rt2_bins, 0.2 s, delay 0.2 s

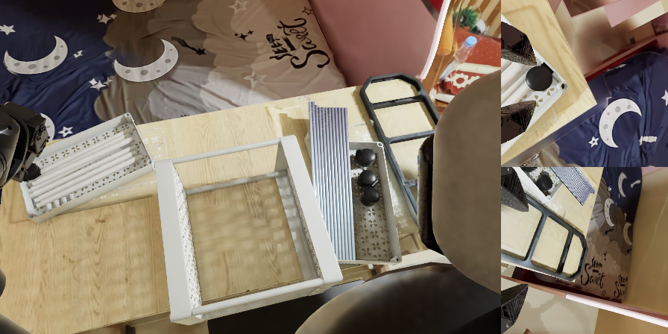R 367 -444 192, 73 32 -60, 37 -93 -4, 92. L 551 596 55, 22 42 -88, 88 -47 0, 48. Camera 82 159 767, 44 -10 -89, -21 -98 0

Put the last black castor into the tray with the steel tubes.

0 128 128 128 128 128 128 0 128 129 124 128 128 128 122
